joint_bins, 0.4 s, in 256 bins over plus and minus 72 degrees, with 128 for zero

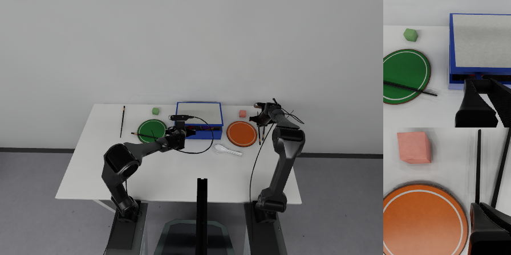R joints -9 121 -85 1 44 -2, 458 -363 41, 24 -2 -97, -12 -99 -1, 5. L joints -44 100 -59 65 36 -94, 368 76 135, 72 -1 -69, -2 -100 0, 26. Camera -194 15 988, 55 1 -83, 1 -100 -1

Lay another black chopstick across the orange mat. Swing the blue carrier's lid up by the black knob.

137 126 142 124 116 140 0 134 129 105 127 133 145 0
